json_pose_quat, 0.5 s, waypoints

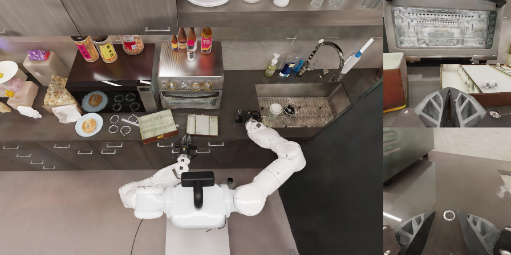R 630 -322 38, 86 16 -48, 22 -97 6, 33. L 462 48 29, 99 -13 -6, -13 -99 0, 0. Camera -128 20 1253, 47 0 -88, -1 -100 -1
{"right": {"position": [0.630, -0.322, 0.038], "rotation": [0.028, -0.854, -0.109, -0.508], "gripper": 0.033}, "left": {"position": [0.462, 0.048, 0.029], "rotation": [0.047, 0.727, -0.048, 0.683], "gripper": 0.000}}

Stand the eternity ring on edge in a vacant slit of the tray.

{"right": {"position": [0.633, -0.328, 0.036], "rotation": [0.043, -0.853, -0.075, -0.515], "gripper": 0.034}}
